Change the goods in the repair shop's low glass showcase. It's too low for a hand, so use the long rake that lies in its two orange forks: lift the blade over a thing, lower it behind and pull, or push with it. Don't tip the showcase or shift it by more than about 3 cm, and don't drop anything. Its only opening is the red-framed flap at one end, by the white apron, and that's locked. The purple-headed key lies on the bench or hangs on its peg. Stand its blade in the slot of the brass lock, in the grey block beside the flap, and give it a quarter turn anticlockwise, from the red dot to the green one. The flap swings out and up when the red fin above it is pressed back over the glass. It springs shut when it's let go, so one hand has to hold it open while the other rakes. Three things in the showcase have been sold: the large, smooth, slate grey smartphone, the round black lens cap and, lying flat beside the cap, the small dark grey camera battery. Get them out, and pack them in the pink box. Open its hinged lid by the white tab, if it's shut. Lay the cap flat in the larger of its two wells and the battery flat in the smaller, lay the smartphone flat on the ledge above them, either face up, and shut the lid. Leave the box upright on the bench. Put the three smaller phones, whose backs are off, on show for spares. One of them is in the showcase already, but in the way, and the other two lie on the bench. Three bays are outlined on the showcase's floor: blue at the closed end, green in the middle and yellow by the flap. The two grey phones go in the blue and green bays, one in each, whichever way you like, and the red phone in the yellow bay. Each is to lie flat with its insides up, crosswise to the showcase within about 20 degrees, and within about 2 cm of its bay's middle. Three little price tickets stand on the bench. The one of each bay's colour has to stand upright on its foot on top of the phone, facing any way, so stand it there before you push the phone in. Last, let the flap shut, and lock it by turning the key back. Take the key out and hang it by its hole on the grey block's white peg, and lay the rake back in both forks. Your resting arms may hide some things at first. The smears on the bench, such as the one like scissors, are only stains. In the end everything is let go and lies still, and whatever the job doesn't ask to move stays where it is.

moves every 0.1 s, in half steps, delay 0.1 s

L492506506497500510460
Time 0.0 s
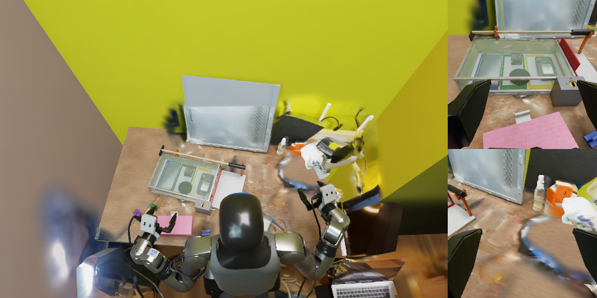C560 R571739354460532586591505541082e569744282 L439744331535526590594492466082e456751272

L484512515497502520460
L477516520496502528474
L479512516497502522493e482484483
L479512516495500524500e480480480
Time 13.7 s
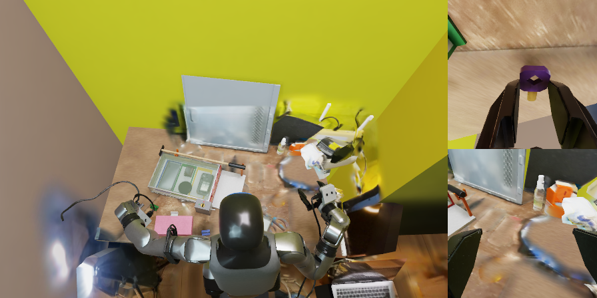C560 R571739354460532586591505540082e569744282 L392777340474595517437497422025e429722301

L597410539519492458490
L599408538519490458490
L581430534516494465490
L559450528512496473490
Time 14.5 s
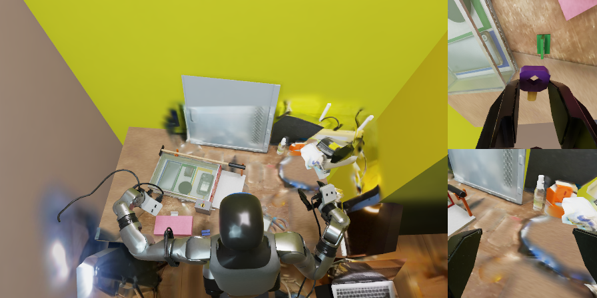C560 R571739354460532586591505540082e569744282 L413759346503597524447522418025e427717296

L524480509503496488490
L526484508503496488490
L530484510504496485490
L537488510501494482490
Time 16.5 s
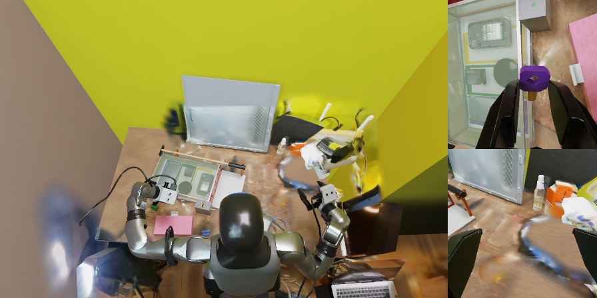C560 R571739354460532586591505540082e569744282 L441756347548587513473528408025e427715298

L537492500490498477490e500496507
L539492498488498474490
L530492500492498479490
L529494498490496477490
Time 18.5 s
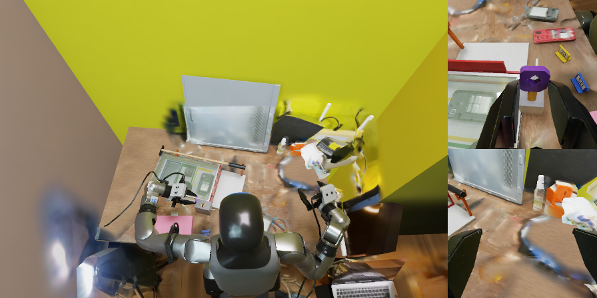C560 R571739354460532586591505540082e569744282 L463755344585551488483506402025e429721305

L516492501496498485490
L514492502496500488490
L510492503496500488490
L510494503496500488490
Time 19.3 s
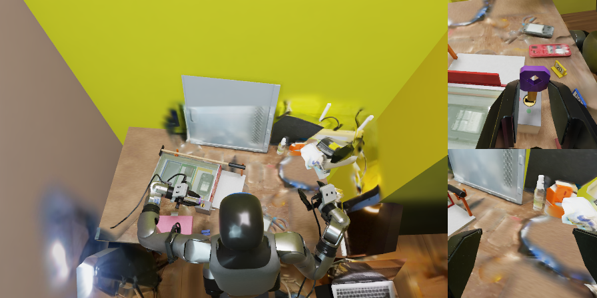C560 R571739354460532586591505540082e569744282 L467756343590540484482500402025e431724306

L508498501496498488490
L511496502497500490490
L511494502499500488490
L511496502497500490490
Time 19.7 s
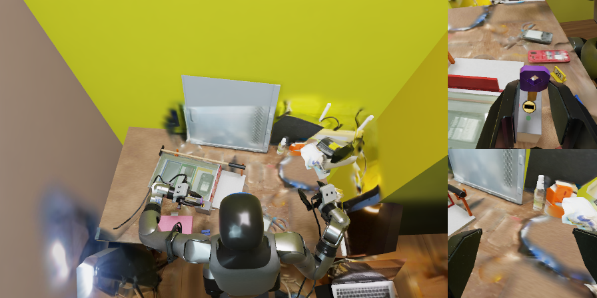C560 R571739354460532586591505540082e569744282 L469756342592535482482498402025e431724307

L506494505498498491490
L504494505501498494490
L502494506
L501492504
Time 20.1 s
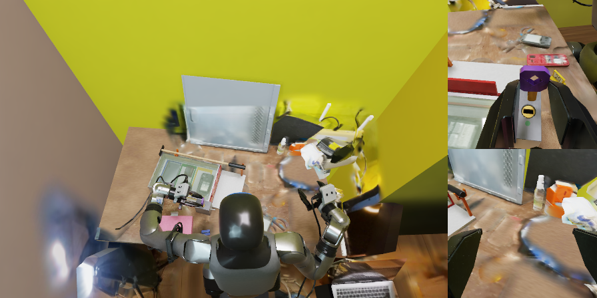C560 R571739354460532586591505540082e569744282 L470756342593532481481497402025e432725308

L501492504
L501492504
L502492506
L502492506
L501494504
L501494504
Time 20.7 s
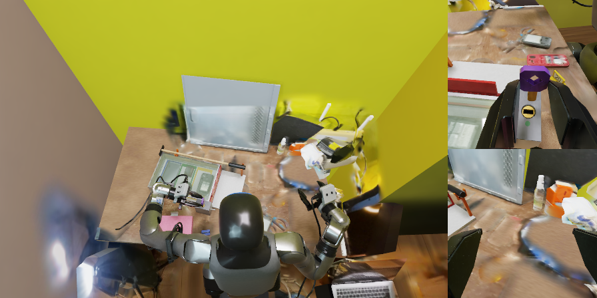C560 R571739354460532586591505540082e569744282 L470756342593532482482497402025e432725308

L501494504
L501494504
L501494504
L501494504
L501494504
L501496504
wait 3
L501502502
L498506501
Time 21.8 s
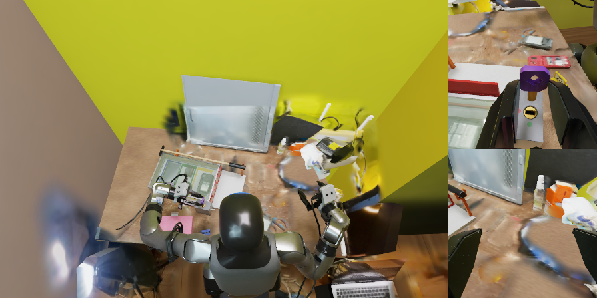C560 R571739354460532586591505540082e569744282 L470756343593531483482498402025e432726308

L498508501
L496510501497500500490
L496510501
L496510501
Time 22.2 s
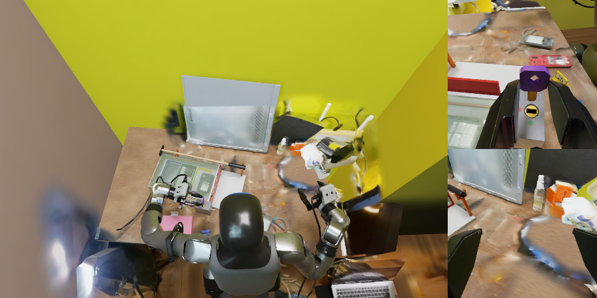C560 R571739354460532586591505540082e569744282 L470757343594530483483498402025e432727308

L497510500
L497512500
L497512500
L496512498
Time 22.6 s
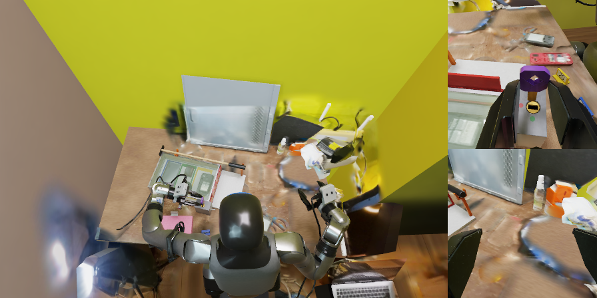C560 R571739354460532586591505540082e569744282 L469758344594530483483498402025e433727310

L496510495
L498508497
L498504497
hold
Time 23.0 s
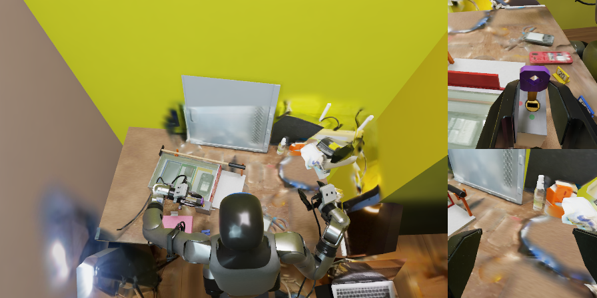C560 R571739354460532586591505540082e569744282 L469759343594530482482498402025e433726311

hold
hold
hold
L497502500
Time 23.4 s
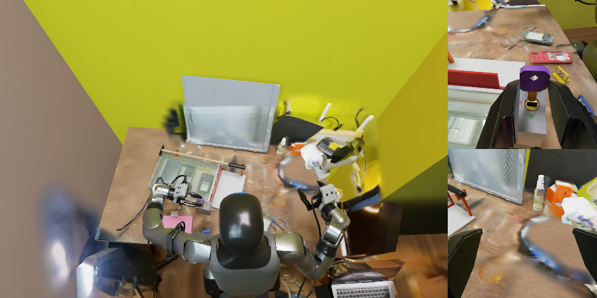C560 R571739354460532586591505540082e569744282 L469760343594530482482498402025e433726311

L496502498497500502490
L497502500
hold
hold
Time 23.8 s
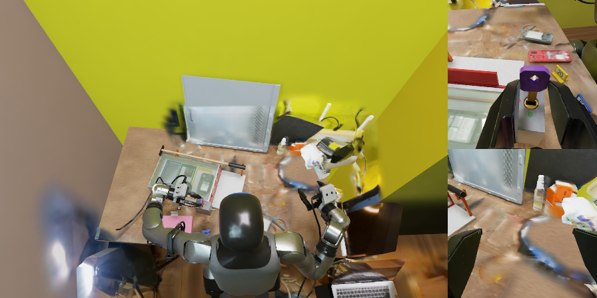C560 R571739354460532586591505540082e569744282 L469760343593531482482497402025e433725311

hold
hold
hold
L499502498
L500504497
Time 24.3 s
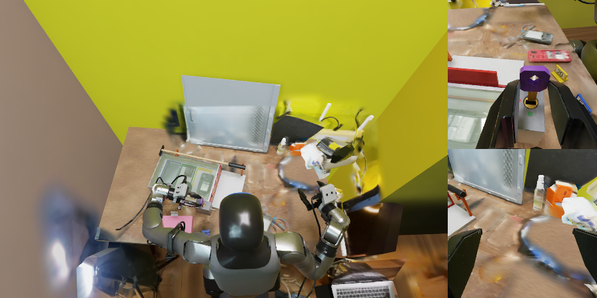C560 R571739354460532586591505540082e569744282 L468760343593531482482496402025e433725311

L502506496
L502506499500500497490
L502508499
L502508499
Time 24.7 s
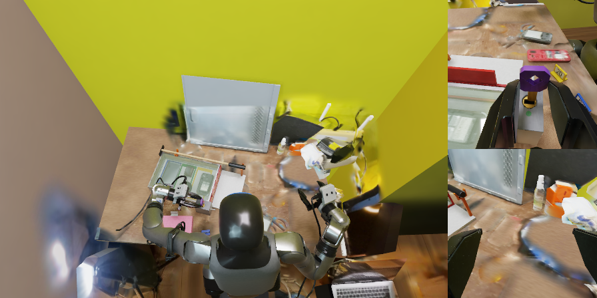C560 R571739354460532586591505540082e569744282 L469761343593530482482496402025e433725311

L500508497
L500508497
L502510499
L502512499
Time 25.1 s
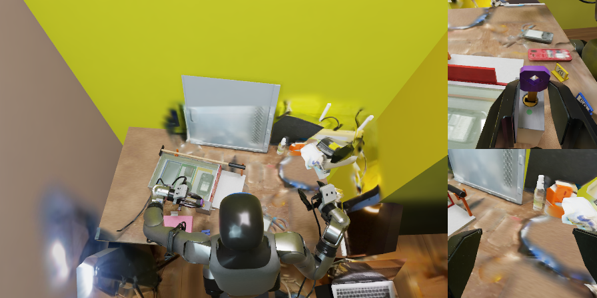C560 R571739354460532586591505540082e569744282 L468761343594530482482497402025e434726312

L500512497
L500512497
L502514496
L502512496
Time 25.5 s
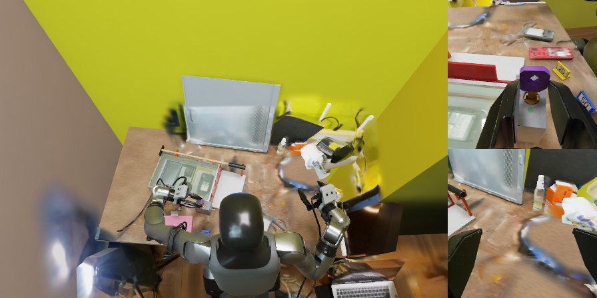C560 R571739354460532586591505540082e569744282 L468763343594530483483497402025e434726314

L500512497
L500512497
L502512499
L500508497
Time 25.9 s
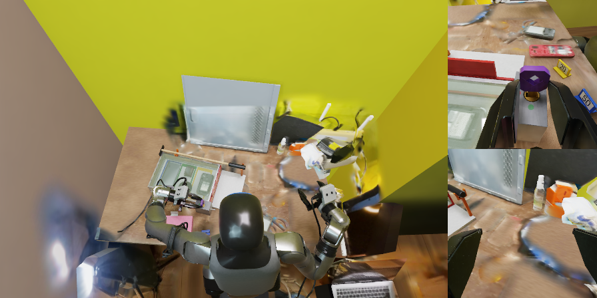C560 R571739354460532586591505540082e569744282 L468764343594530483483497402025e435726315

L500506497
L500506497
L500506497
L500506497
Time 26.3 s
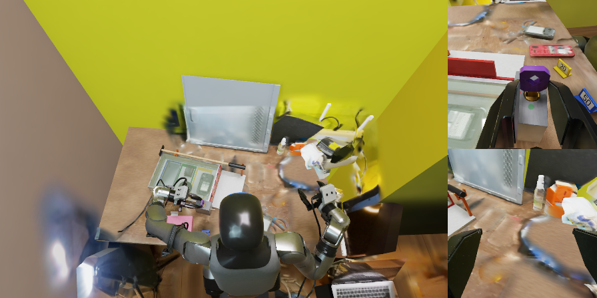C560 R571739354460532586591505540082e569744282 L468764343594530483483497402025e435725315

L500506497
L500506497
L500506497
L500502497498486501490
L499500498497470502490
L499500496497460502490
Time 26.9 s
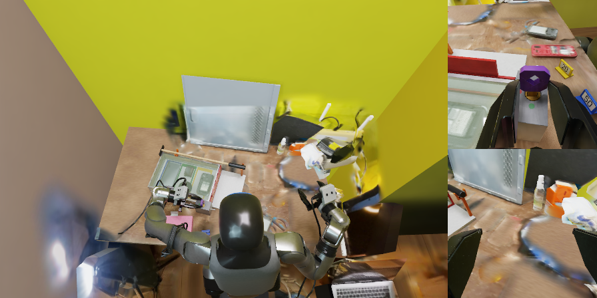C560 R571739354460532586591505540082e569744282 L468764343595530488488497401025e434724314

L502500496498460501490
L499500496500460500490
L499500496500460500490
L502500496501458502490
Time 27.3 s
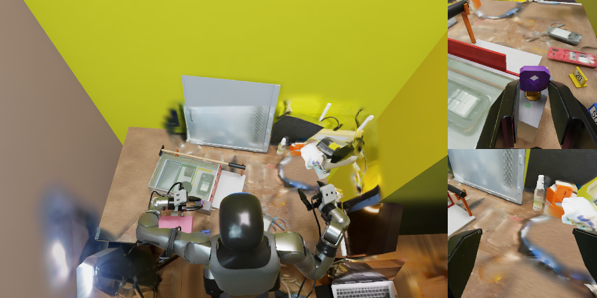C560 R571739354460532586591505540082e569744282 L469764343595531509511496401025e430719308

L502500496500458503490
L502502496500458503490
L501502494498458501490
L499502496500458500490
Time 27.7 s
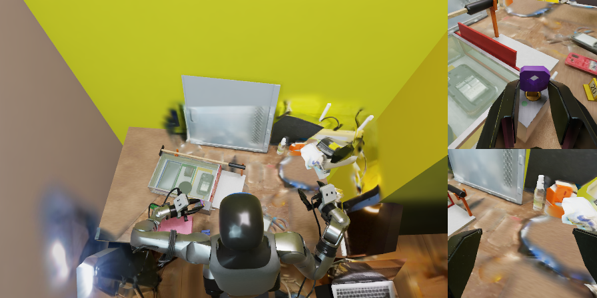C560 R571739354460532586591505540082e569744282 L469764343587531537540496409025e428714302

L499502496500458500490
L499502496500458503490
L499502496500458503490
L499502496500458503490
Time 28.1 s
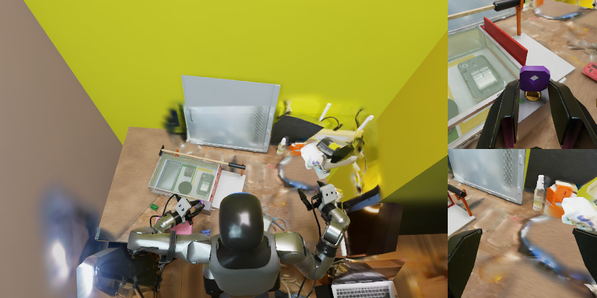C560 R571739354460532586591505540082e569744282 L470764343575531559563496422025e427712299

L499502496498456501490
L499502496498456501490
L499502496497456502490
L501502494500458503490
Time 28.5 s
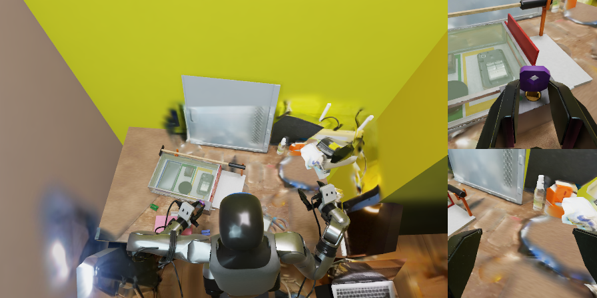C560 R571739354460532586591505540082e569744282 L470764343557531576581496441025e427713297

L501502494500458503490
L501502494500458503490
L501502494498458504490
L499502496498458504490
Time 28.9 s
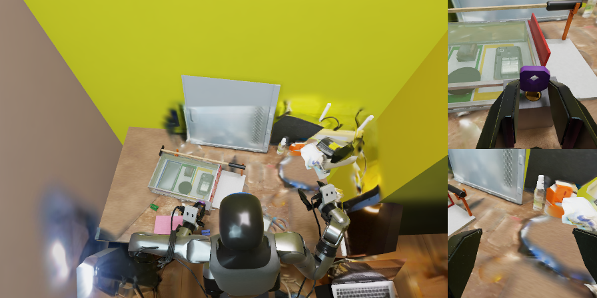C560 R571739354460532586591505540082e569744282 L470764343534531589594496465025e427717297

L501502494498458504490e507548490
L501502494500474503490e506534488
L500500497501490504490
hold
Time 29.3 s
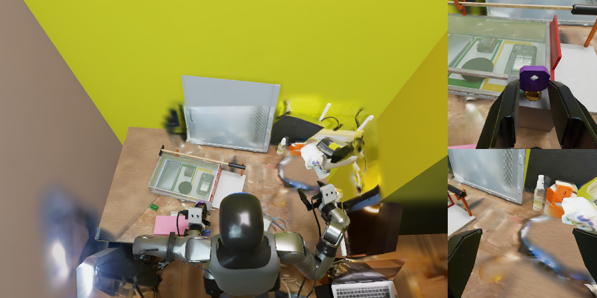C560 R571739354460532586591505540082e569744282 L470764344514531594599496486025e428723296

L502502496
L501502494
L501502494
L502502496
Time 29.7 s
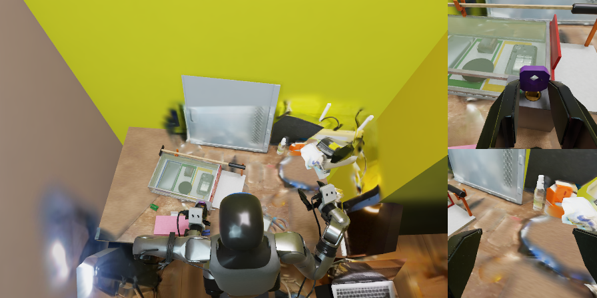C560 R571739354460532586591505540082e569744282 L470764344514531594599497486025e428723296

L502502496
L501502494498500501528
L501502494498500501528
L504500495499500498522
L505500496499502498505
L506500495
